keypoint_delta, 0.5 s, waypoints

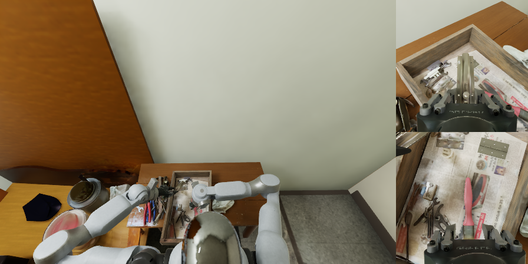R -33 1085 382, -10 99 12, 96 6 28, 46. L -170 1043 482, 56 71 41, 70 -14 -70, 32. Camera 1208, -1 71 70, 100 2 0

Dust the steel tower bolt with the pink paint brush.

R500502499500501498509499501 L505501495463514528510499485
